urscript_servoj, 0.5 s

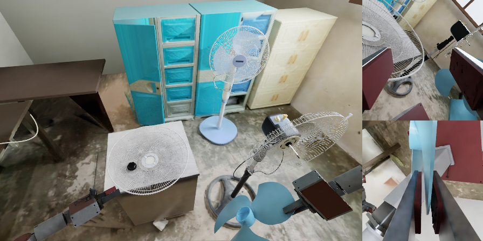R joints -10 25 -34 -100 137 44 18, 267 -372 233, -17 67 -72, -42 -71 -56, 6. L joints -57 -61 109 -107 51 -26 -100, 362 276 185, 62 -76 -19, -48 -56 67, 52. Torso joints 71. Base. Camera 62 3 886, 71 0 -70, -1 -100 0
servoj([-0.1766, 0.4323, -0.5969, -1.7432, 2.3901, 0.7700, 0.3151]) # right
rq_move(235) # right
servoj([-0.9946, -1.0718, 1.9072, -1.8633, 0.8925, -0.4585, -1.7401]) # left
rq_move(98) # left
set_torso([0.071])
set_base([0.000, 0.000, 0.0000])

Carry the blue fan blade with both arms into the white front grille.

servoj([-0.4055, 0.3388, -0.4934, -1.7950, 2.5681, 0.6317, 0.0024]) # right
rq_move(255) # right
servoj([-0.9138, -1.1627, 1.8763, -1.8787, 0.8537, -0.4886, -1.7099]) # left
rq_move(105) # left
set_base([0.000, 0.000, -0.0006])
